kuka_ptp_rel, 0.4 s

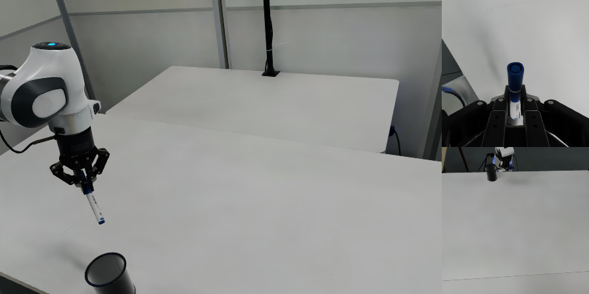R joints 5 -26 1 -135 7 106 -62, 395 71 208, -7 11 -99, 92 -39 -11, 15. Camera -1 -617 735, 68 48 -55, 50 -86 -13

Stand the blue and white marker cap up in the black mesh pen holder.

PTP_REL {A1 -1.12, A2 -12.21, A3 -15.70, A4 -6.48, A5 2.02, A6 -4.22, A7 -18.70}
GRIP(0.1)
